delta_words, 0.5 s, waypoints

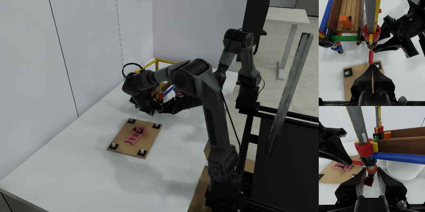R 14 587 884, -92 37 13, 21 17 96, 30. L -31 568 825, 28 85 44, 87 -2 -50, 0. Camera 643, 0 55 84, 100 0 0

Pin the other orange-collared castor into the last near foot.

R right 0 ccw 1 close 10 L right 6 up 1 away 14 tipaway 1
